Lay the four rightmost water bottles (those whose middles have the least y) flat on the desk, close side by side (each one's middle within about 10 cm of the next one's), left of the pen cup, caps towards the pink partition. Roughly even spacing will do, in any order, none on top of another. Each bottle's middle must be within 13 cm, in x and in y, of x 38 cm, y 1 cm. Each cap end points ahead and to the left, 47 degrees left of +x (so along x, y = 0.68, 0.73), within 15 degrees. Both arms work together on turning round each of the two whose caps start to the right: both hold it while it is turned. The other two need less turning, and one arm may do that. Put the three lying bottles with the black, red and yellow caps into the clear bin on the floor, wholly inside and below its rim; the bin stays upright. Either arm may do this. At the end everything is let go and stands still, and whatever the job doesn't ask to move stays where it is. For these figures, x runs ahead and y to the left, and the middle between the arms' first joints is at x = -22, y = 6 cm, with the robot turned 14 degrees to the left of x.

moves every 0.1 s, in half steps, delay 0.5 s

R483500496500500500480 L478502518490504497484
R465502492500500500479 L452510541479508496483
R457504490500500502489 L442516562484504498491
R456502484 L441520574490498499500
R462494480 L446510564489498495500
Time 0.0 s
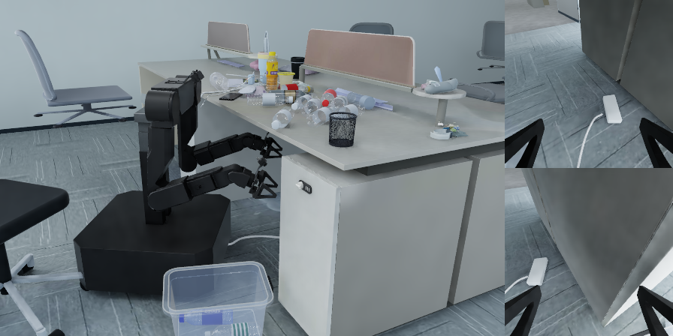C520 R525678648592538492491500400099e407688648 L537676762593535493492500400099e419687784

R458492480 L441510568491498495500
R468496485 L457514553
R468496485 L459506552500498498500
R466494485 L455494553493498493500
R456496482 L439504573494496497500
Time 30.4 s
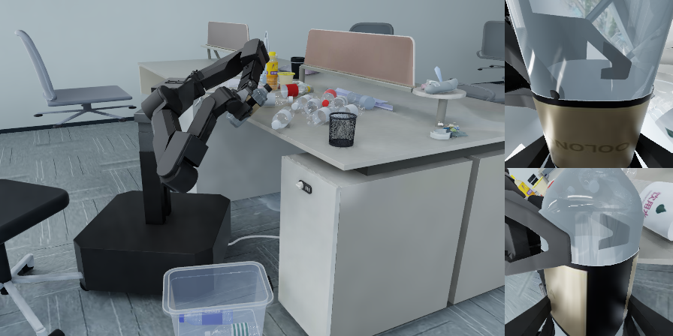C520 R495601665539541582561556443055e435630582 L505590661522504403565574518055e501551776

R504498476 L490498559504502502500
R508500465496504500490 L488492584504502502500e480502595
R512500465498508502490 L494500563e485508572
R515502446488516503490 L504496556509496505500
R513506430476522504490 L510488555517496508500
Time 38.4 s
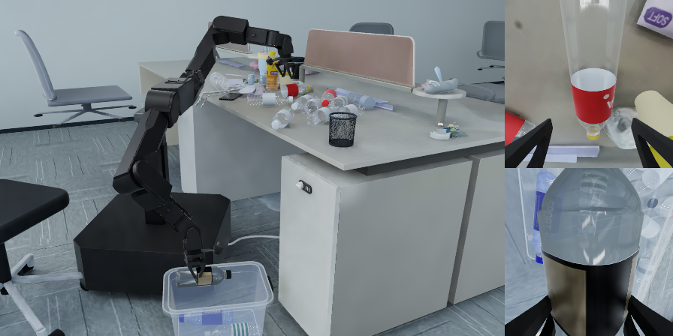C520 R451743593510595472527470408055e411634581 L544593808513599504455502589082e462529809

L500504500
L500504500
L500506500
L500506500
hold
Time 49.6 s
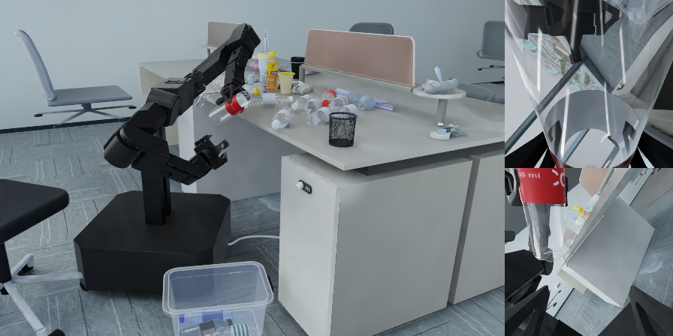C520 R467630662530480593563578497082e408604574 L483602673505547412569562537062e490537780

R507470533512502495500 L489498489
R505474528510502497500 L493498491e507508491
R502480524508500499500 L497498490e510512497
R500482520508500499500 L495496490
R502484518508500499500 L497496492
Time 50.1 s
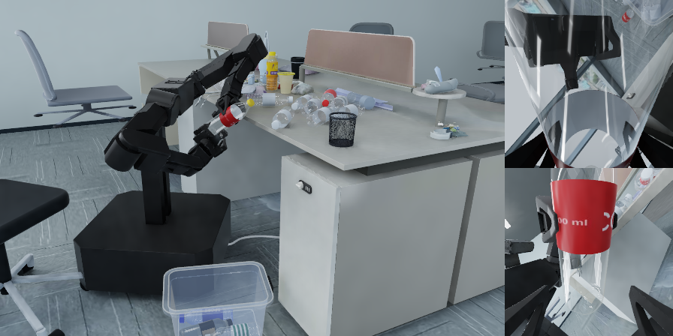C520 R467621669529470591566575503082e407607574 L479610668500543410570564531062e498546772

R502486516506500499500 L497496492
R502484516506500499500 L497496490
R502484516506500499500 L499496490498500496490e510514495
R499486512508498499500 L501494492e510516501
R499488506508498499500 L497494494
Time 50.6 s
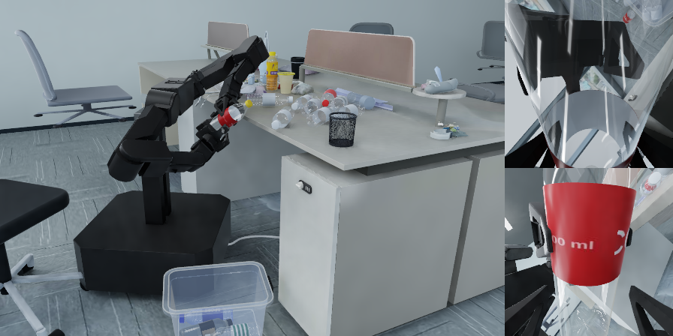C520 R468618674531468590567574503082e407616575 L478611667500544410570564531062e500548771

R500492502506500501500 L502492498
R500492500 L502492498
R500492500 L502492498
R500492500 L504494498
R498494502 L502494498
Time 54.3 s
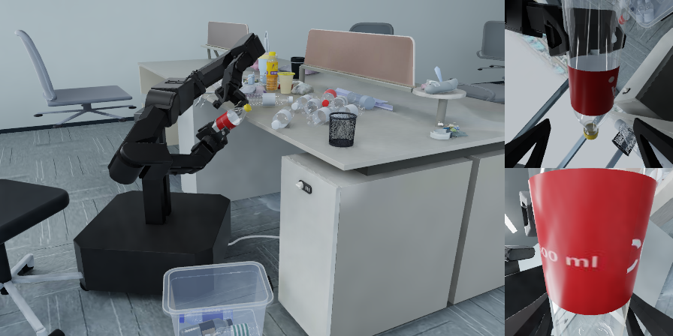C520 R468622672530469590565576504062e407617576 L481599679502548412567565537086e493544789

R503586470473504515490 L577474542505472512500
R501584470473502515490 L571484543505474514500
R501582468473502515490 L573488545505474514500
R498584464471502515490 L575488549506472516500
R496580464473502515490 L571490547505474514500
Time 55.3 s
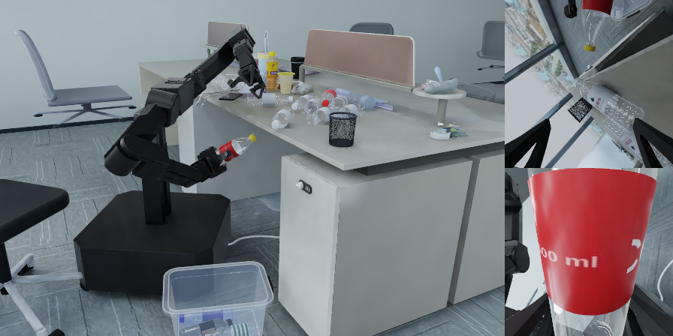C520 R470651664535504594550584478062e407611575 L507588695521560422538568563086e481539804

R492578459473502515490 L568492555503474514500
R492574457473502513490 L568490557503472514500
R490576457475502513490 L566490558504472516500
R488572457475502513490 L564490556501474514500
R487574455475502515490 L564492556501472514500
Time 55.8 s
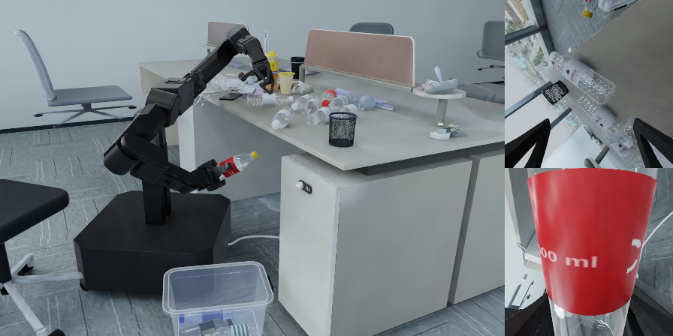C520 R469666658534523591542583463062e407610575 L521586704528567431516568572086e478538806

R485574455475502515490 L562496560504470516500
R488572457477502512490 L560494556503474514500
R486570459479502512490 L560492556501474512500
R487572455477502512490 L560496556503472514500
R487568455477502512490 L554498553503474514500e500486480
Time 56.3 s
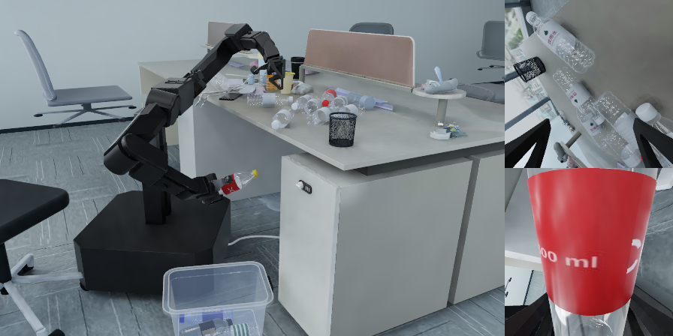C520 R468681651532543585534578448062e408611575 L535584716532573439493566575086e477537806

R489566455477504510490 L556496553503474512500
R489566453477504510490 L556496559503472514500
R490560457479502510490 L554498555501474512500
R489562453477502510490e490524505 L554502557503472512500
R489564451477502510490e491526507 L552508559503472514500
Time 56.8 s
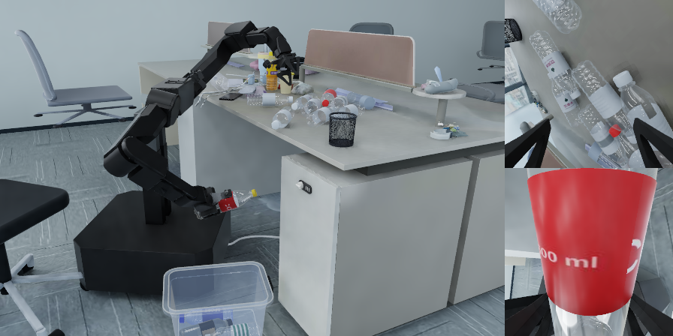C520 R465696643528560575525571434062e407614575 L548582728536578448470562573086e477535804

R491558455481504510490 L550510553501474512500
R487560449477504510490 L552514557501472512500
R485564447475504511490 L553526563504470516500
R487558455479502510490 L552532555504474516500
R486558457479502510490 L552538555503474514500
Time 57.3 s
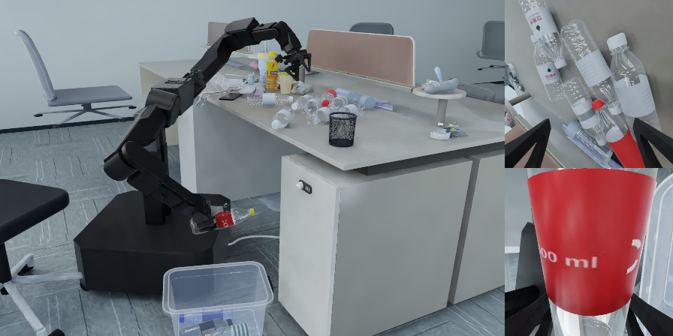C520 R462710635523574564518561423062e407618576 L559579741538583459450556566086e478533799

R485560451477502510490 L556542561505470512500
R483558453479502510490 L555546561503472512500
R483560453479504510490 L552552559503472514500
R483556455479504510490 L548552557507472513500e543528449
R482552458481502510490 L546550552507474509500e541528450
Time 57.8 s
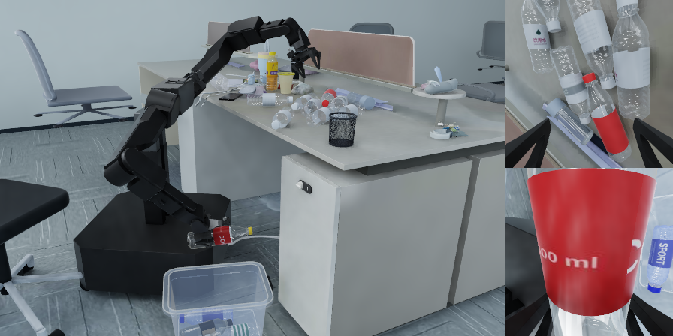C520 R459723626517585550511549413062e406624578 L569579752538586467433551554086e483534792

R487536467485500508490 L530540539507482507500
R489530469487502507490 L521538532503484508500
R491528471486500505490 L519540532505484508500
R489528471488500505490 L519542528505486508500
R489524475490502505490 L517540524503488508500
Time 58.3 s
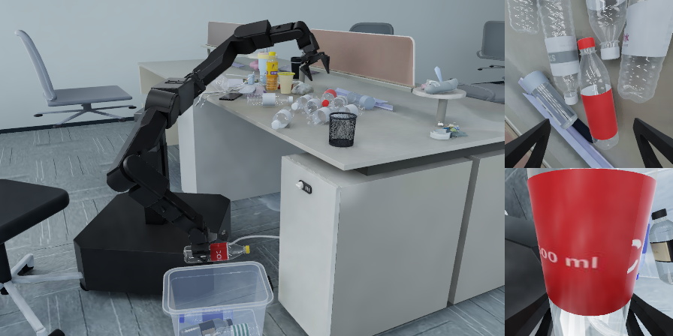C520 R455735619511593536506536407062e406630580 L580586763538590478419544540086e490538783

R491520475490502505490 L514534523505490506500
R492518477490500503490 L512532523505490506500
R492518479490500503490 L510534521505490506500
R490520479492500503490 L510534521507490505500
R494518479492500503490 L508534517505492506500
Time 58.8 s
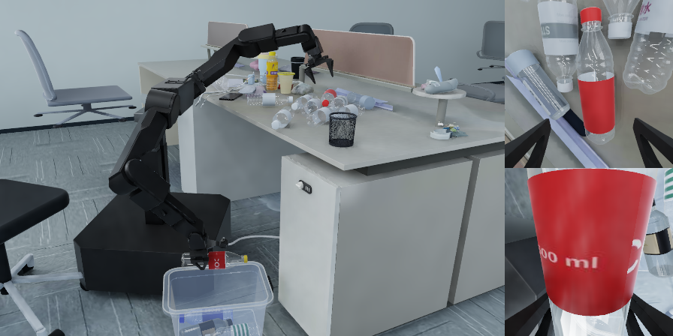C520 R454740615507595530504529404062e407633581 L584589767536591481414541531086e495542777

R494514479492500503490 L505528512503496506500
R496508482 L503526510e511512487
R496506484 L501526514504496504500
R495506486 L501526512504498504500
R497506486 L499524506
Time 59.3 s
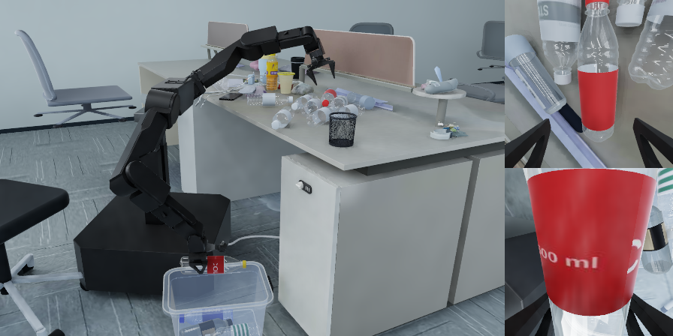C520 R453743614506596526503526403062e407635582 L587591770537592484412540526086e497545774

R497506486 L499524510
R497504488 L499522508
R497502492 L499516506
L498508502
L498504502
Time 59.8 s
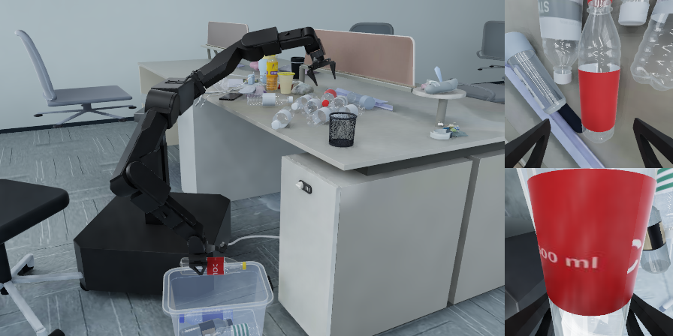C520 R453744613505597524503524403062e407636582 L587592770536592484412539525086e498546773

hold
hold
hold
hold
hold
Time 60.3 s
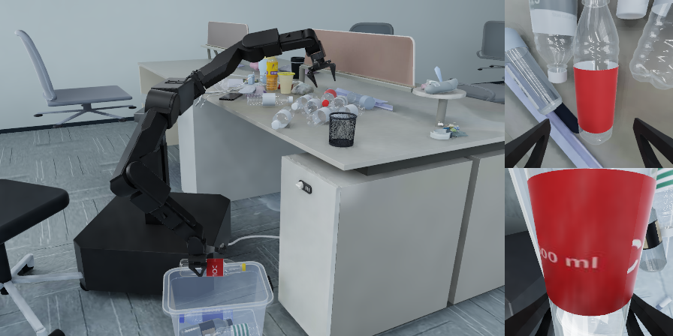C520 R452744612505597523503523403062e407636582 L587594771535593486411538526086e499547773

hold
hold
R502530496 L504514502500498500484
R503560494 L508530503500496502484
R506572495 L510540503498498504491
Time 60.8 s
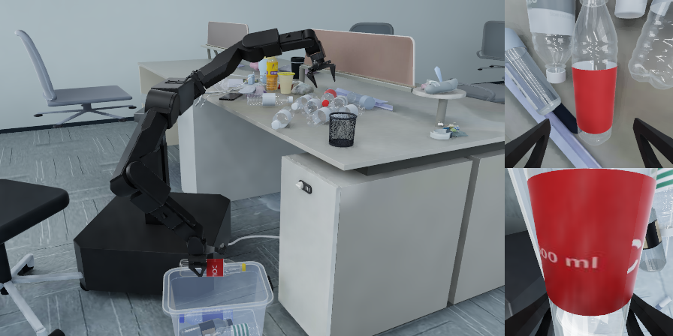C520 R452744612505597523503523403062e407637583 L587594772535593486411537526086e499547773

R504572498 L512542499
R505574487 L516530500500496500500
R507572485 L514520497
R505572489 L517522494
R503572490 L515524486
R503568488 L515522488500500498500
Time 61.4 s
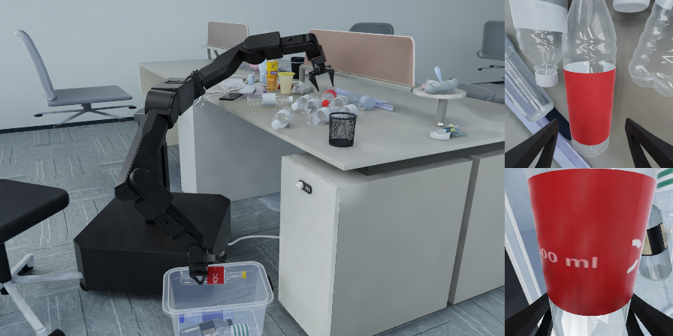C520 R453756611505597524504524403062e410645587 L588602773532594488410534525069e501550773

R503544490 L511510485
R501534490 L511508487
R503532490 L510508483
R506534497 L510510483
R504530502 L508506483
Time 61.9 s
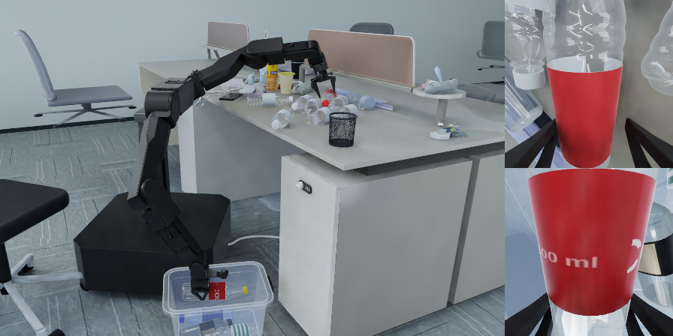C520 R454773610505597524504524403062e416656595 L591609774533594489409534524069e504555773

R502524500 L508500483
R502520496 L508498483
R504516498 L510500483
R506516499 L508502483
R506516501 L508502483
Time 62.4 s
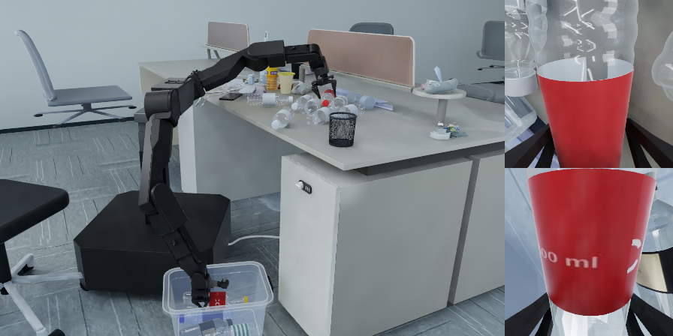C520 R454780608505597523503523403062e422662601 L591613774532594490409533524069e505557772

R504514502 L506498483e504504481
R502508502 L506498483e504504481
R498506504 L505498489
R499506506 L505498485
R499506506 L503500488
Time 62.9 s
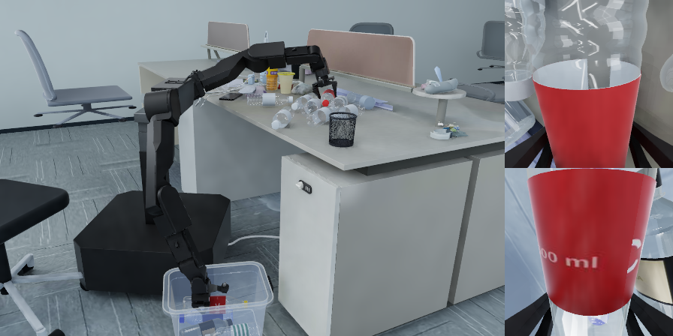C520 R455784607505597523503523403062e426665604 L592614774532594490409534524069e506558772

R499506506 L503500490
R499506506 L503498490
R499506506 L503500492
R499506506
R499506506
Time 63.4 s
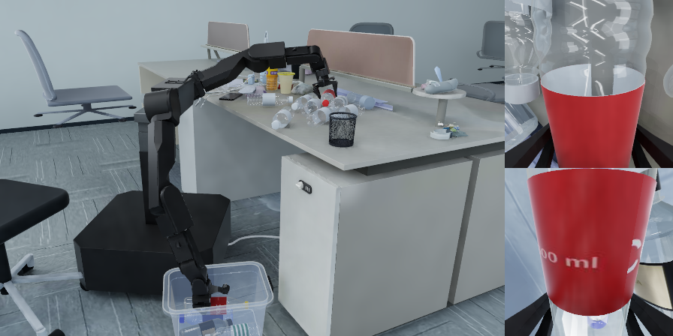C520 R455784607505597524503523403062e428666605 L593613773533594488409535523069e506558771

R499506506
R499506506500500500514 L500500502500498500478
R499506506500500500512 L500500502500498500478
R499506506498500502509 L500498500500500500487
R503502508 L500498500500500500489
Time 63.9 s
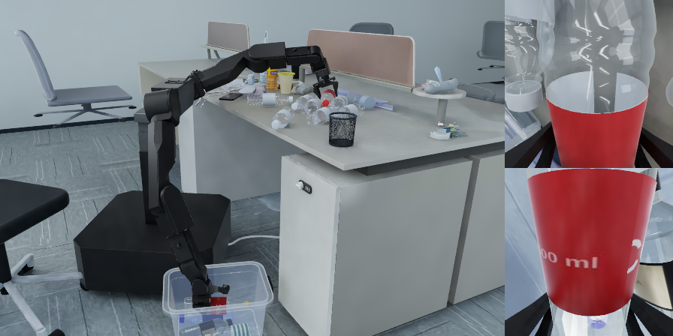C520 R455784607505597524503523403062e428666605 L593614771533594488409535524069e506559769

R505500510 L500498500500500500489
R505500508 L500498500500500500489
R503500506
R503500506
R502500504
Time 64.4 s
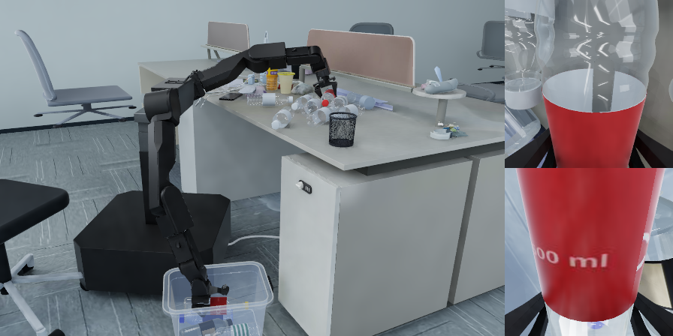C520 R454785606504598522502522402072e428666606 L593614772533594488409535524059e506559769

R502500504
R502500504
hold
hold
hold
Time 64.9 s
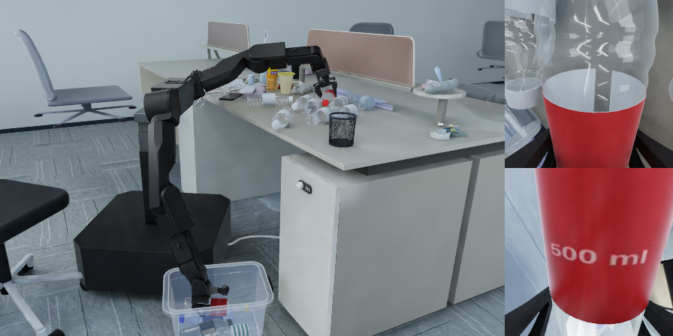C520 R454785606504598522502522402072e428666605 L593613772533594488409535524059e506559769

R501464494502500498506 L491472507
R501430486502500500506 L481444512
R500394466 L478412516499502494490
R504382437497502494500 L480384518497504486490
R525378445499502490500 L480386518494510483490
R532382462503500492500 L482404516494514481490
R534400476503498492500 L479436496492516485490
R530412479501498492500 L479454476493518487490
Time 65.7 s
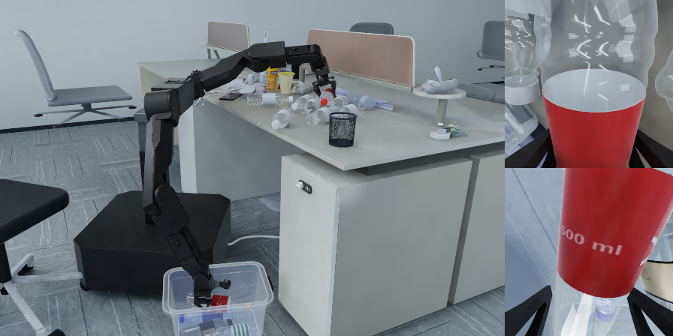C520 R454776607502597523503523403077e422660599 L591608772532594489409534524059e504555771

R523420486501500494500e473450473 L478462464491520489490
R513446487e478468484 L481474472491516495490
R515446488502502496500 L481474472491514493490
R519436492502500496500 L481474468493516489490
R527418489501498492500 L471470455491522489490
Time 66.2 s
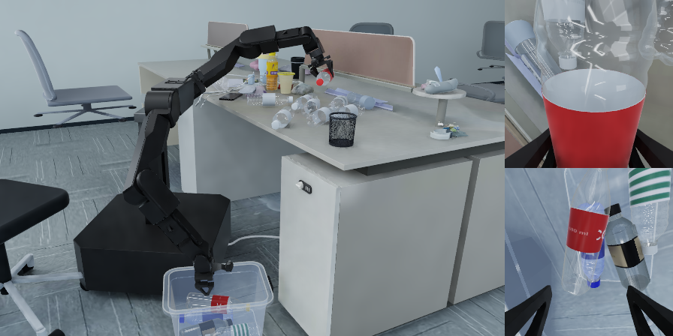C520 R461752600508597525504525403077e413643585 L589588775545588484418548531059e495542779

R518440484 L477472468493516493490
R515444490 L474480462493516493490
R514440499502500498500 L476482458493516489490
R526420503503498492500 L466480447489520489490
R519442488 L472478463493516493490
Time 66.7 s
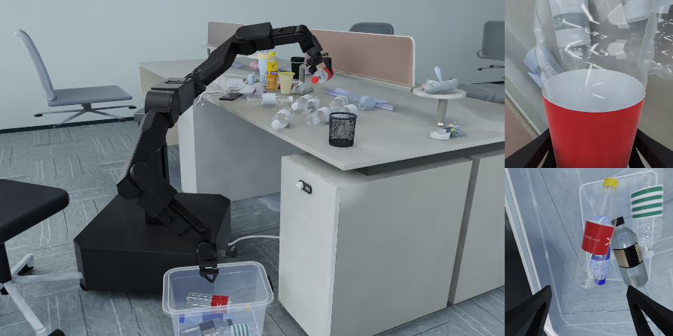C520 R466738602511595528506528404077e411635581 L586585768549584476426555540059e490539785

R516444494500498496500 L470482461493516493490
R516438500502498498500 L471480457493516489490
R526420501501498494500 L462480448491520489490
R521442492499500494500 L470480461493514493490
R520442498499498494500 L468482459493514491490
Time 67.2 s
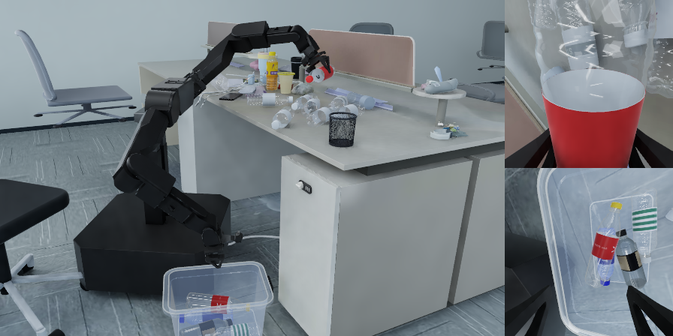C520 R472725604515594530508530405077e410626578 L583583760551580468435560547059e486536791

R521434504502498496500 L467480453493516487490
R530414503501496492500 L454480444491522489490
R525438493497498492500e491466495 L464482461493516493490
R526440497497500492500e493470495 L466482463493514491490
R523434506501500494500 L466480459493514487490
